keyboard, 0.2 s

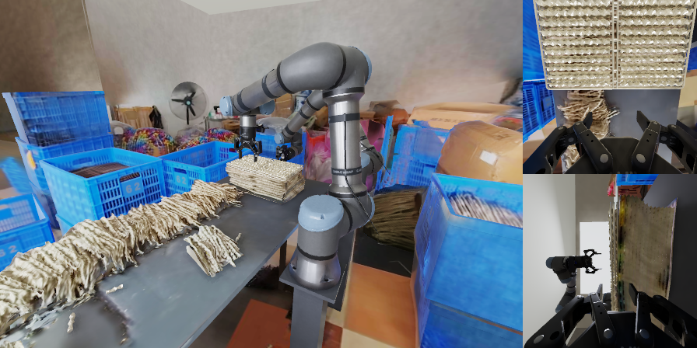R 108 382 1369, -51 0 -86, 0 100 0, 56. L -62 320 1109, -2 100 1, 84 2 -54, 88. Camera 524, 0 33 94, 100 -1 0

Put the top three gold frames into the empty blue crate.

L> d3 f30 w1
